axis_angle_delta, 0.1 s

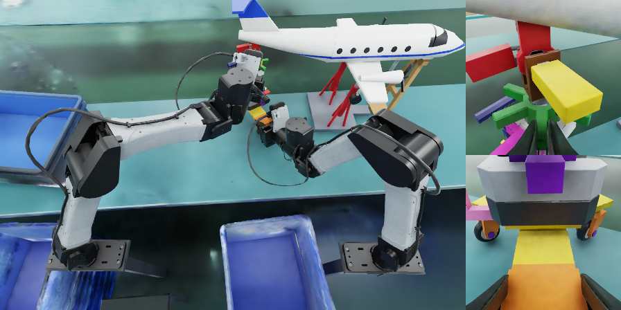R 421 -99 61, 84 48 -27, 49 -87 0, 50. L 458 -46 237, 95 -28 -14, -28 -96 -3, 9. Camera -85 -3 714, 49 1 -87, 1 -100 -1

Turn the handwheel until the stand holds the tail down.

right gripper: 3.8
left position: -0.7 -0.7 0.2; rotation: -0.14 -0.03 0.99 12.3; gripper: 0.5
